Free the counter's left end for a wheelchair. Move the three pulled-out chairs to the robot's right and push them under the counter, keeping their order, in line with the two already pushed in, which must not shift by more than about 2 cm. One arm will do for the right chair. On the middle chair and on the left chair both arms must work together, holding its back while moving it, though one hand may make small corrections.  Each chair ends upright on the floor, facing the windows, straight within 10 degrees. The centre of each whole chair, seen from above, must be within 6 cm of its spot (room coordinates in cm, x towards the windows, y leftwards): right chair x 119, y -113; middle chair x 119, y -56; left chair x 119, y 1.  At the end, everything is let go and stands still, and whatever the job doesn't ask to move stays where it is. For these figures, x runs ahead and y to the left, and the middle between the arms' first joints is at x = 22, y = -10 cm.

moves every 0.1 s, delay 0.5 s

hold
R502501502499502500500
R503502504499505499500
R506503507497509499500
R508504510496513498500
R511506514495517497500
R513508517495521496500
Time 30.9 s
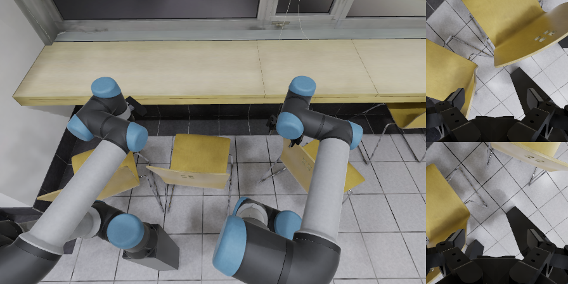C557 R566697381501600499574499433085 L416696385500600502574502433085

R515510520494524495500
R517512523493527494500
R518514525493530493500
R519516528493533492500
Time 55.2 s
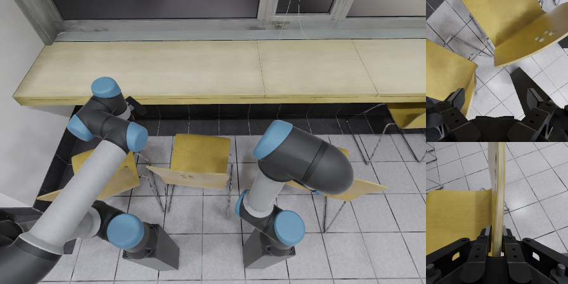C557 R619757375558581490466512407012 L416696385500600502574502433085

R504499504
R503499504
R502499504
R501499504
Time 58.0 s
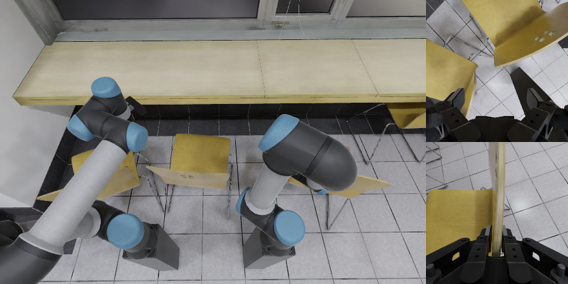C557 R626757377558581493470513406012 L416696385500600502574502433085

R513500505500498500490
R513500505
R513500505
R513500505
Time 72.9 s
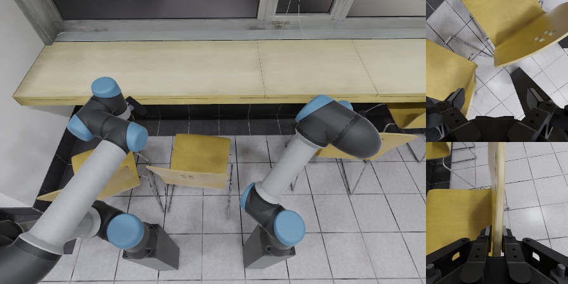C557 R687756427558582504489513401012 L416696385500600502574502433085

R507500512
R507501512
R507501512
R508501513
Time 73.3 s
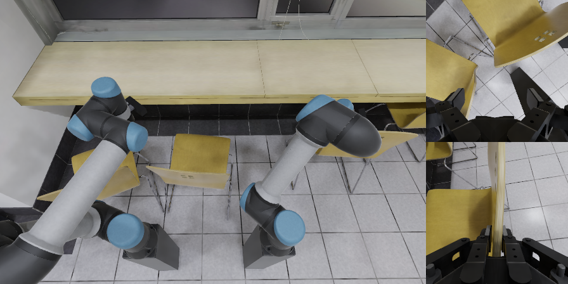C557 R688757430558582504489513401012 L416696385500600502574502433085

R508500513
R508500513
R507500513500499500490
R507500513
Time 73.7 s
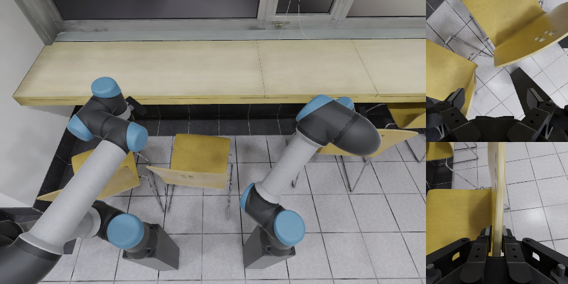C557 R690757432558582504489513401012 L416696385500600502574502433085

R507501512
R507501512
R507501512
R507501513
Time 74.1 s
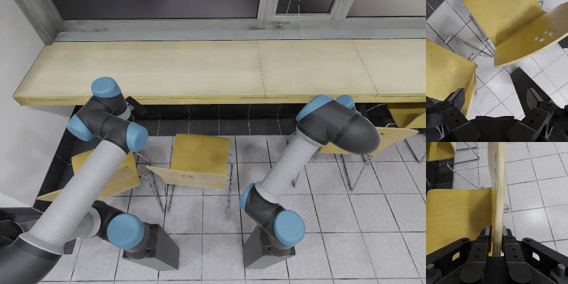C557 R692756435558582504489513401012 L416696385500600502574502433085

R507500513
R507500513
R507500513
R507500513
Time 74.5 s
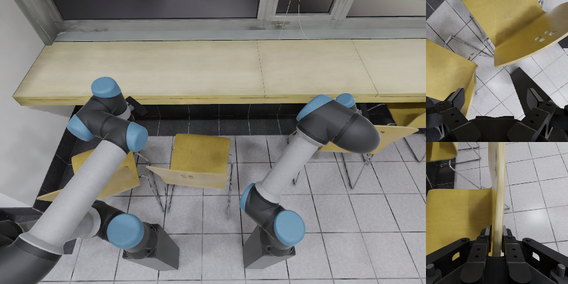C557 R693757438558582504490513401012 L416696385500600502574502433085

R506501513
R505501510
R505501509
R505501509
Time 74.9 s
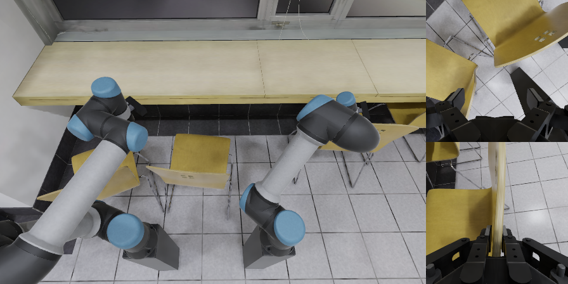C557 R695757441558582505490513401012 L416696385500600502574502433085

R505500508
R505500508
R504500508
R504500507
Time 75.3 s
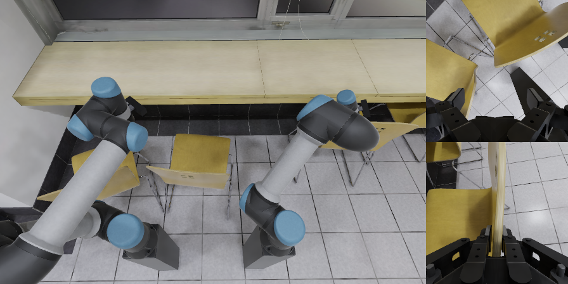C557 R696757444558582505490513401012 L416696385500600502574502433085

R504500507
R503500506
R503500506
R503500505
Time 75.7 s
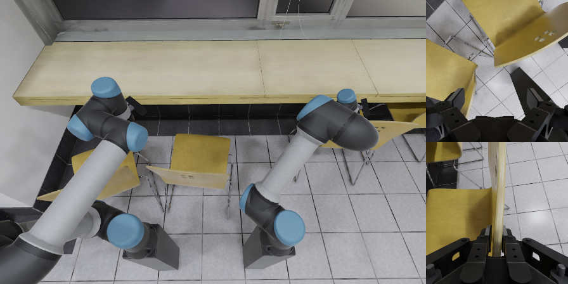C557 R697757445558582505490513401012 L416696385500600502574502433085

R503501505
R503501505
R503501504
R502500503
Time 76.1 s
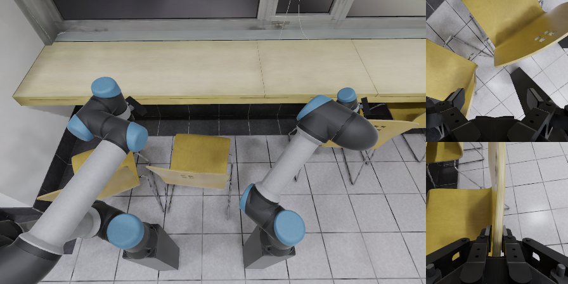C557 R698757447558582505490513401012 L416696385500600502574502433085

R502500503
R502500503
R503500504
R503500504
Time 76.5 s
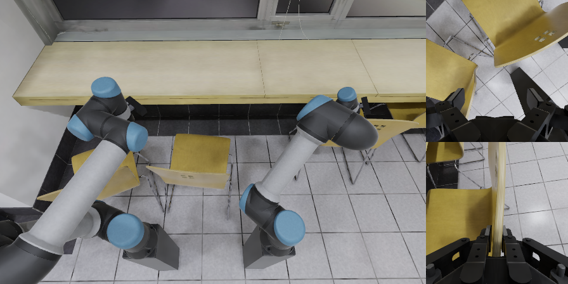C557 R698757448558582505490513401012 L416696385500600502574502433085

R503500504
R503500504
R503500504
R502500503
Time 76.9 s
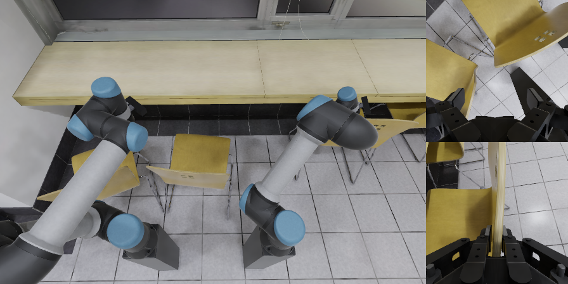C557 R699757449558582505490513401012 L416696385500600502574502433085

R502500502
hold
hold
hold
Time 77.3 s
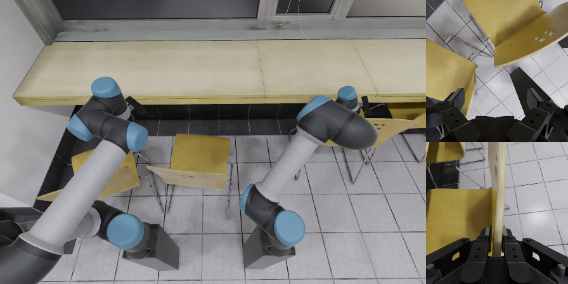C557 R699757449558582505490513401012 L416696385500600502574502433085

R502500501
R503500501500501500490
R505500502
R506500502500502500490
R508500502
R509500502500503499490
R510500502
R512500502
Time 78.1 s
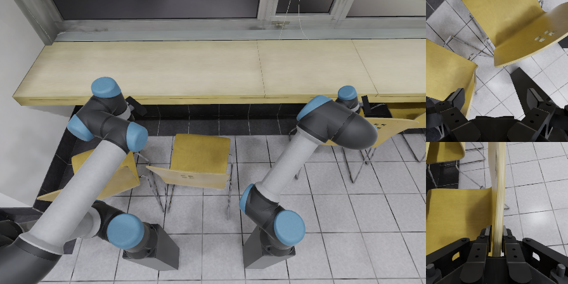C557 R699757450557582504490513401012 L416696385500600502574502433085

R512500503
R513500503500502500490
R514500502
R515501502500500500490
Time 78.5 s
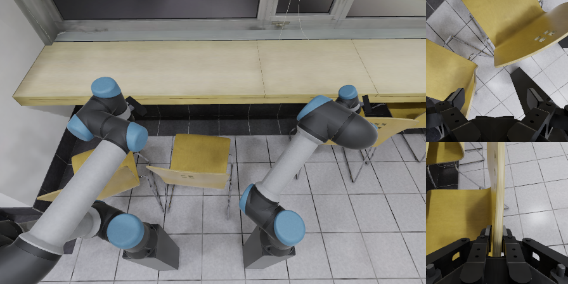C557 R701757451558582504488513402012 L416696385500600502574502433085

R515501502
R515501502
R515501502500498500490
R515501502
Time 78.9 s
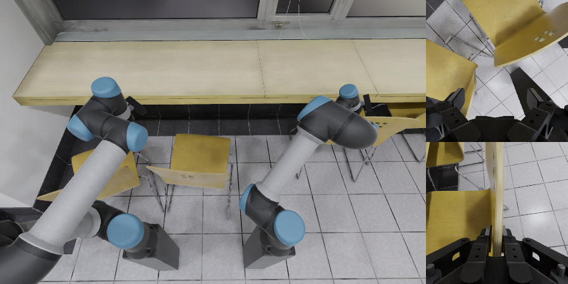C557 R703757452558581503487513402012 L416696385500600502574502433085

R515501502
R515501502500498500490
R515501503
R514501503500498500490
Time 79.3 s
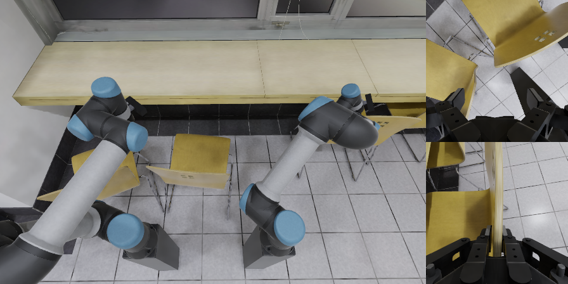C557 R706757453558581504488513402012 L416696385500600502574502433085

R514501503
R514501503500498500490
R514501503499498501490
R514501504499498501490
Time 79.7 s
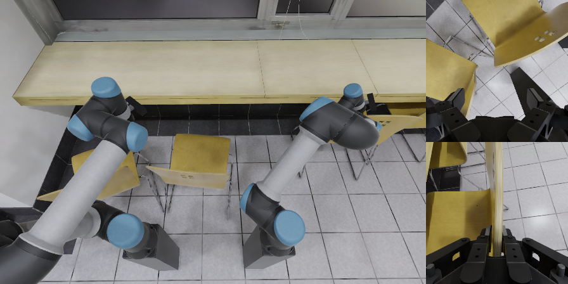C557 R709757454558581505490513401012 L416696385500600502574502433085

R514501504499498501490
R514501504500498500490
R513501504
R513501504500498500490
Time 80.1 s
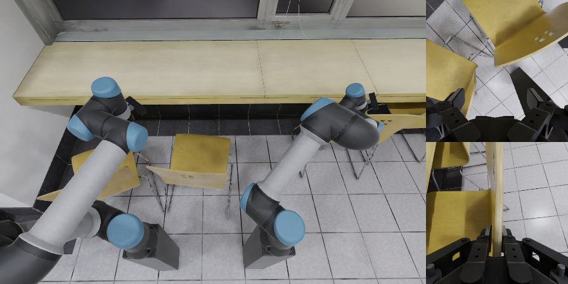C557 R712757455558581506491513401012 L416696385500600502574502433085

R500500500500500500490
R500500500
hold
hold
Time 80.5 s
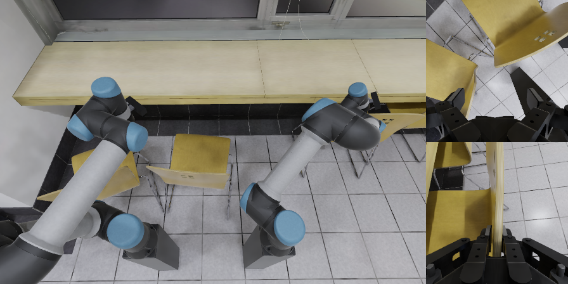C557 R714756457558581507493513401012 L416696385500600502574502433085

hold
hold
hold
hold
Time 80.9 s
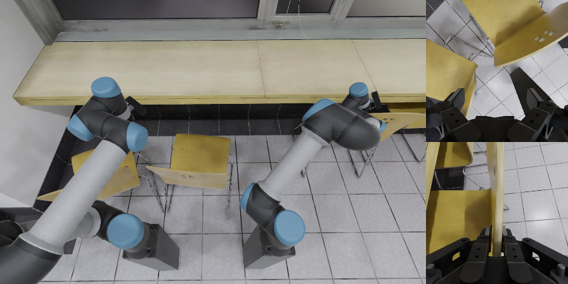C557 R715757457558581507494513401012 L416696385500600502574502433085

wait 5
R500499500
hold
R500499501
R500499502
R501499503
R501499504
R502499505
R502499506
R502500506
R502500506
R502500507
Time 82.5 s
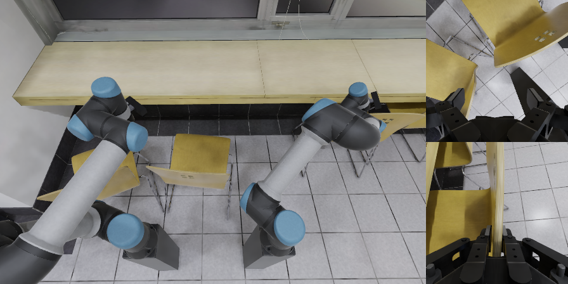C557 R715757457558582507493513401012 L416696385500600502574502433085

R502501507
R502501508
R502501508
R502501509
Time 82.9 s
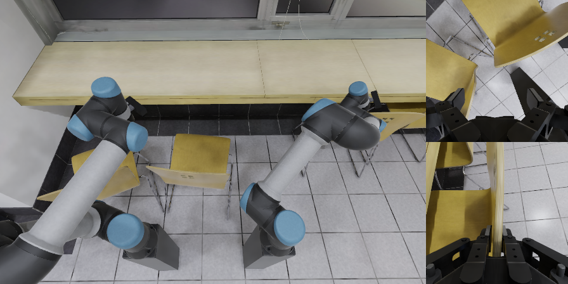C557 R715756458558581507493513401012 L416696385500600502574502433085

R501501509
R501502510500501500490
R501502510
R502502511
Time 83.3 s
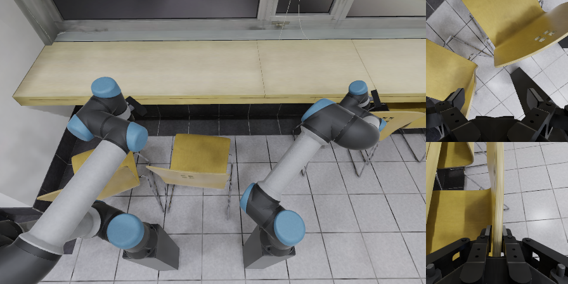C557 R715756460558581506493513401012 L416696385500600502574502433085

R502502511
R502501512
R502501512
R502501512
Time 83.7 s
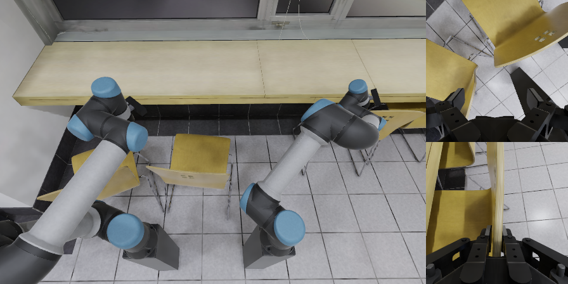C557 R716756462558581506493513401012 L416696385500600502574502433085

R502502512500501500490
R502502512
R502502512
R502501513
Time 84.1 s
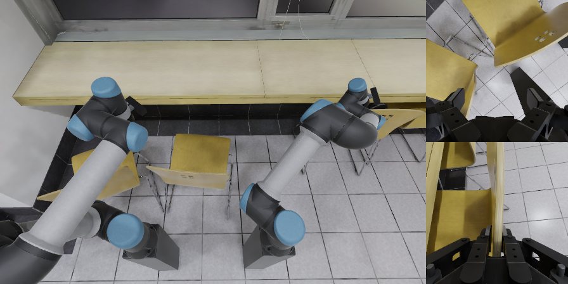C557 R716756464558581506492513401012 L416696385500600502574502433085

R502501513
R502501513
R502501512500501500490
R502502512
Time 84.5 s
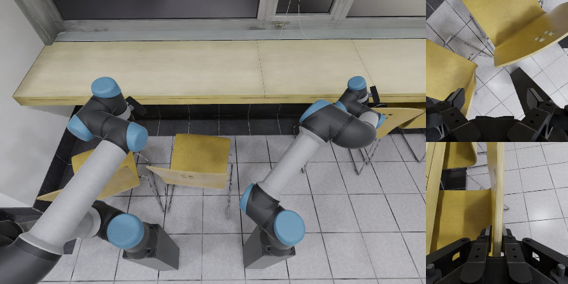C557 R717756467558581505492513401012 L416696385500600502574502433085

R502502512
R502502512
R502502512
R502501513
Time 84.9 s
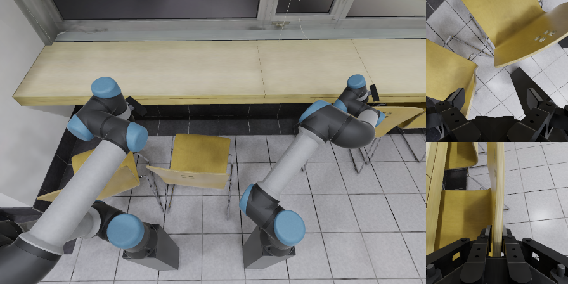C557 R717756470558581505491513401012 L416696385500600502574502433085

R502501513
R502502513500501500490
R502502513
R502503512
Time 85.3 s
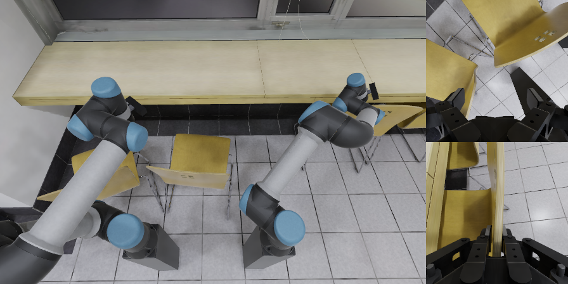C557 R718756472558581505490513401012 L416696385500600502574502433085

R502503511
R502503509
R502503509
R501503508
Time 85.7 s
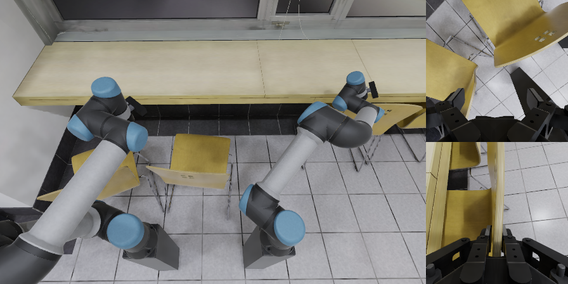C557 R718756475558581504490513401012 L416696385500600502574502433085

R501503508
R501503506
R501503506500501500490
R501503506
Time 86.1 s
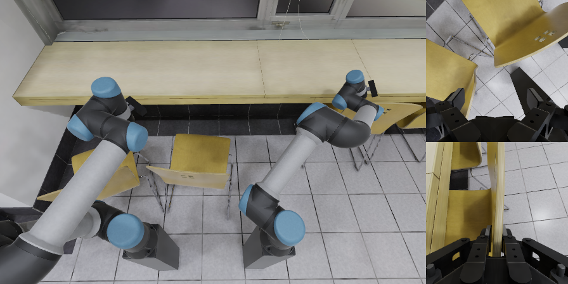C557 R719756478558581504490513401012 L416696385500600502574502433085

R501503506
R501503505
R501503504
R501503504
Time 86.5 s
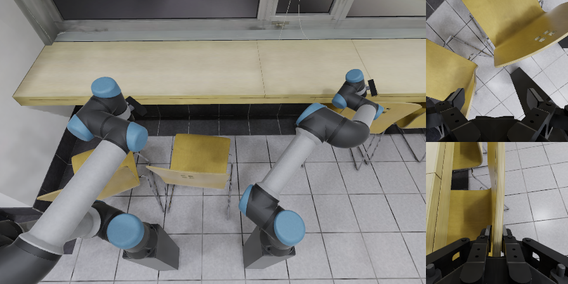C557 R719757479558581504489513401012 L416696385500600502574502433085

R501503504
R501503504
R501503504
R501503504
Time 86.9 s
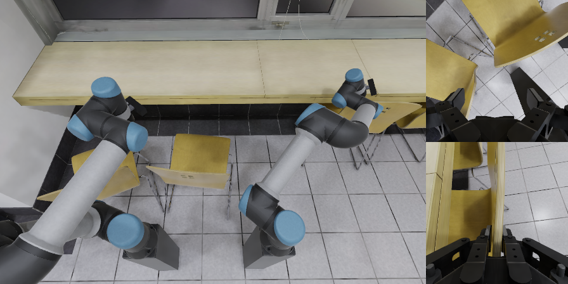C557 R719757480558581504489513401012 L416696385500600502574502433085

R501503504
R500503504
R501503505
R500503505
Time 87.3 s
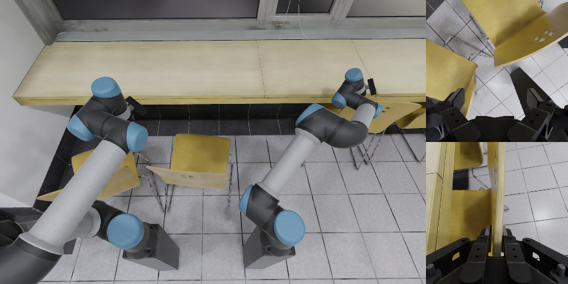C557 R720757481558581504489513401012 L416696385500600502574502433085

R501503504
R500503503
R500502502
R500502501
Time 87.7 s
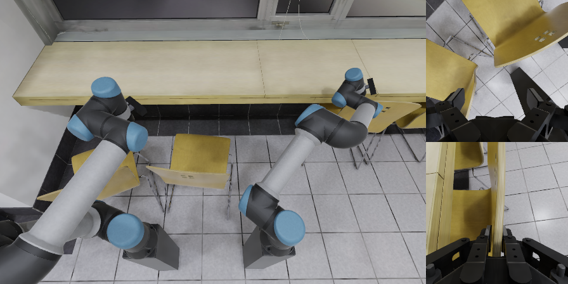C557 R720757482558581504489513401012 L416696385500600502574502433085

R500502501
R500502501
hold
hold
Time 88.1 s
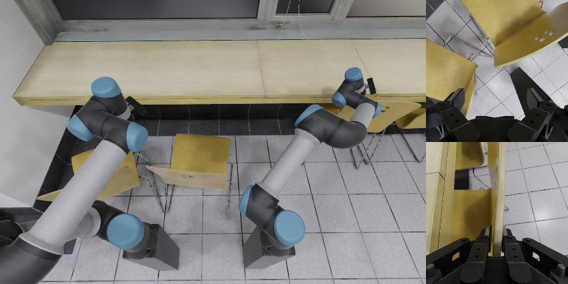C557 R720757483558581504489513401012 L416696385500600502574502433085

R500501500500500500540
R500501500500500500540
R500500500500500500540
R500499500500500500540
R500496500500500500540
R500493499500500501540
R500487499500501501537
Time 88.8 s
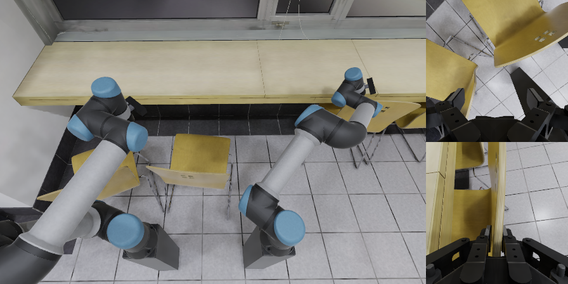C557 R720758483558581504489513401012 L416696385500600502574502433085

R500483499500501501532
R501479499500501501528
R501477498500500500518
R500476498
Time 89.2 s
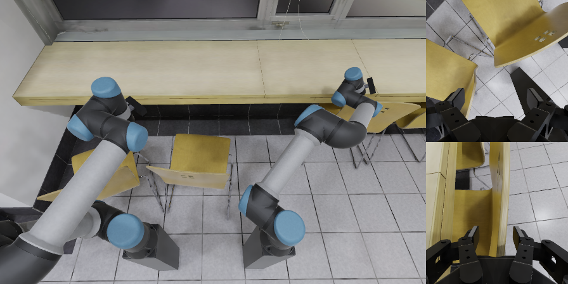C557 R720757483559581504489513401052 L416696385500600502574502433085

R500476498
R500476498
R500476498
R500476498
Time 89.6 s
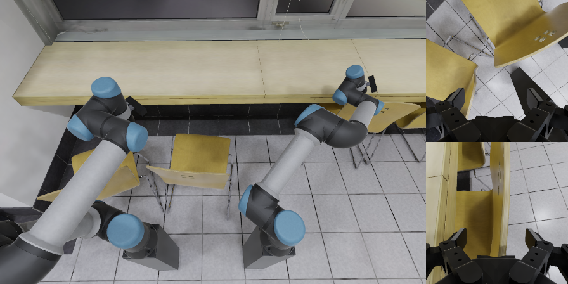C557 R720753484558581504488513402084 L416696385500600502574502433085

R500476498
R500475498
R500476498
R500476498
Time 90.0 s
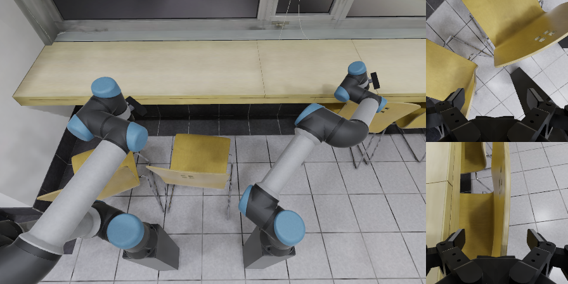C557 R720747483559581504489513402084 L416696385500600502574502433085

R500476498
R500476498
R500475498
R500475498
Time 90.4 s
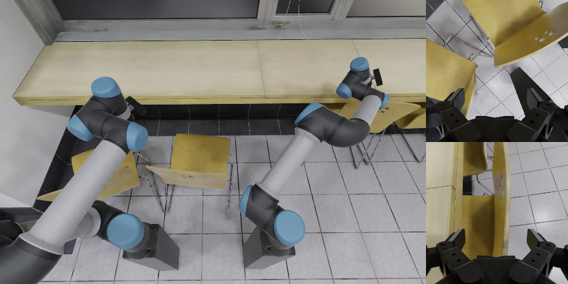C557 R720741483559581504489513402084 L416696385500600502574502433085

R500476498
R500482498
R500488498
R500493498
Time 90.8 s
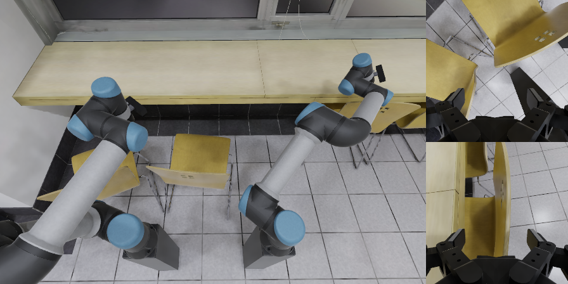C557 R720735483559581504489513402084 L416696385500600502574502433085

R500497498
R501499498
hold
hold
